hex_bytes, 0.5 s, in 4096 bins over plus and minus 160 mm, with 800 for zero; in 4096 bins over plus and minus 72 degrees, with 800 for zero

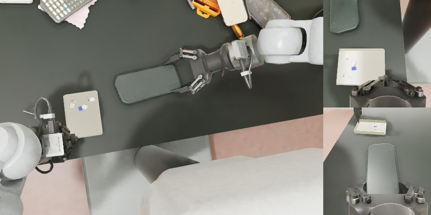R 192 848 132, -67 71 -20, -28 0 96, 79. L -59 841 -34, 34 94 6, 15 1 -99, 2. Camera 859, 20 98 6, 98 -20 0

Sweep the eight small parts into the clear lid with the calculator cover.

8068027F97F57FF8080008007F67F8800800800D5A
